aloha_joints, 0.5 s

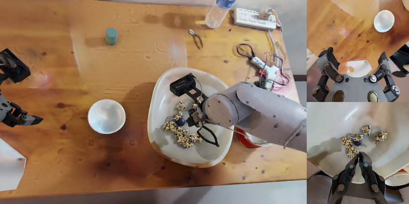R joints -29 -59 10 -96 -30 34 73, 385 -72 82, 15 10 -98, 52 -85 -1, 2. L joints 95 -34 -102 -102 30 -41 -56, 392 391 187, 42 -39 -82, -69 -73 0, 121. Camera 142 205 874, 34 -19 -92, -4 -98 18
[1.660, -0.591, -1.774, -1.774, 0.531, -0.718, -0.983, 1.00, -0.498, -1.030, 0.176, -1.681, -0.517, 0.598, 1.281, 0.02]

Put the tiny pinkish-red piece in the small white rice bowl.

[1.660, -0.591, -1.774, -1.774, 0.531, -0.718, -0.983, 1.00, -0.387, -1.193, 0.122, -1.633, -0.485, 0.607, 1.302, 0.00]
